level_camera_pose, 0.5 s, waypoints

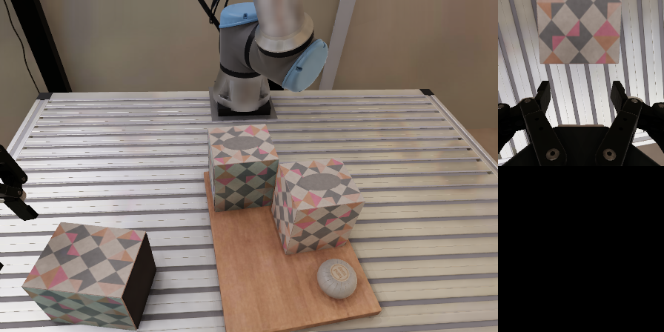R -277 377 235, 26 97 -3, -9 0 -100, 71. Camera 512, 4 70 71, 100 -6 0
R431594309526597497491500400071

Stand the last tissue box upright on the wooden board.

R433613309526597497491500400071
